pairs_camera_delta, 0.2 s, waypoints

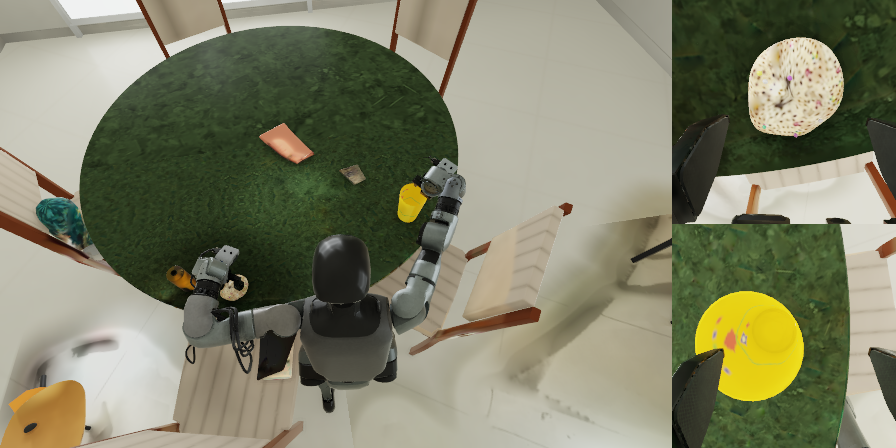R 289 -97 1015, 17 11 98, 75 63 -20, 81. L -326 178 994, 6 36 93, 94 29 -17, 81. Camera 1029, -2 -48 -88

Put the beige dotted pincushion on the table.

R: position x=+0 y=+0 z=+0 grip=+1 | L: position x=-3 y=-6 z=-15 rotation rx=+0.2 ry=-1.1 rz=+0.2 grip=+1
